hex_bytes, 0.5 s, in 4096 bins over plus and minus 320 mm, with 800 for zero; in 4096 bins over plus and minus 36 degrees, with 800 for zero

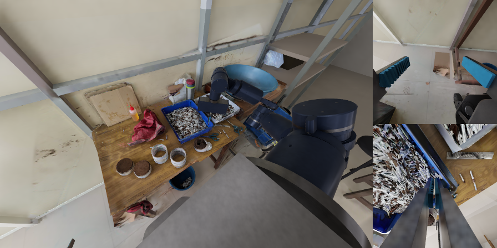R 152 568 524, 0 100 0, 98 0 -19, 3. L -542 764 -78, -44 69 57, 78 -1 62, 92. Base. Head -38 50. Camera 656, 1 76 65, 100 -1 0

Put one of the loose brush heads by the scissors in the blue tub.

7E67968688017FF7FEFFF800800800800800800012800800800800800
